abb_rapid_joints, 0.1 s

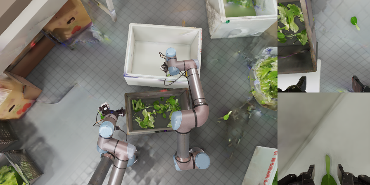R joints 98 -42 55 -89 -91 64, 711 -61 93, -23 -6 -97, 80 55 -22, 48. L joints 73 -127 112 -101 -82 -15, 367 345 425, 47 0 -88, 0 100 1, 88. Camera 259 113 1722, 17 6 -98, 1 -100 -6
T_ROB_R: MoveAbsJ [97.7,-42.1,54.9,-89.4,-91.5,64.4], vmax, fine, tool0;
T_ROB_R: g_MoveTo 48.0;
T_ROB_L: MoveAbsJ [72.6,-127.0,112.3,-101.5,-81.6,-14.8], vmax, fine, tool0;
T_ROB_L: g_MoveTo 87.6;

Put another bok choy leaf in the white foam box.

T_ROB_R: MoveAbsJ [97.8,-43.0,52.3,-86.0,-91.7,64.3], vmax, fine, tool0;
T_ROB_R: g_MoveTo 48.4;
